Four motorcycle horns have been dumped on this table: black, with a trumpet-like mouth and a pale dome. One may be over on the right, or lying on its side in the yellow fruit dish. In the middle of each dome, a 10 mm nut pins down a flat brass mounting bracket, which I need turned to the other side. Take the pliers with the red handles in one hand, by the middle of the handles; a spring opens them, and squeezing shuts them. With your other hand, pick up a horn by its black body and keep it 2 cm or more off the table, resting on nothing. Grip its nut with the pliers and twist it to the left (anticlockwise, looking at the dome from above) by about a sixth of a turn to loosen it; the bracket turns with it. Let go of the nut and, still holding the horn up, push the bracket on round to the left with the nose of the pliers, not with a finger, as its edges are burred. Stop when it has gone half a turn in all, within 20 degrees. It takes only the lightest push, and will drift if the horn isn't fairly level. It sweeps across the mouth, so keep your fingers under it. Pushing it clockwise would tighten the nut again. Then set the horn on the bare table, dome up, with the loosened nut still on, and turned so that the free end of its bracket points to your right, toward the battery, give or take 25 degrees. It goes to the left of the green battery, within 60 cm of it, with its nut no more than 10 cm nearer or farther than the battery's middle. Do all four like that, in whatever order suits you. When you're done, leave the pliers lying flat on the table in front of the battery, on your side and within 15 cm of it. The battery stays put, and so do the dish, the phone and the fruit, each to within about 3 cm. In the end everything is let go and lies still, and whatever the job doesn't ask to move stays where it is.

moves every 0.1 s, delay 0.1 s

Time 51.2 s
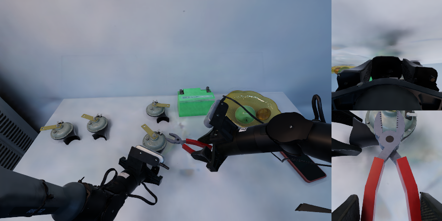C546 R518602309439573531547503588046 L485625310537559572411499546053

R495497507503500500500 L513485499504501496490
R496497506503500501500 L512484500505500496490
R495497506503500501500 L512484501505500496490
R495497506503501501500 L512484501505500496490
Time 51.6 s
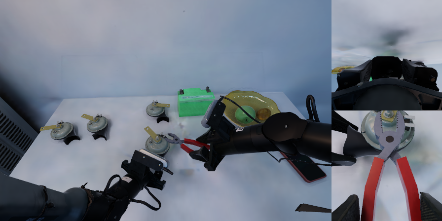C546 R517602310439573531547502588046 L487625307538559571412499548053

R496498506 L512483502505500496490
R497497505 L510484504505500496490
R498496504 L507484506505500496490
R498496504 L506484507505500496490
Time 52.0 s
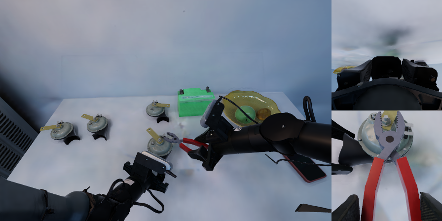C546 R516603310439572532548502588046 L489625306538559571412499548053

R498496503 L506485507505500496490
R498496503 L505485507504499496490
R498496503 L505485507504499496490
R499497503 L505487507504500497490
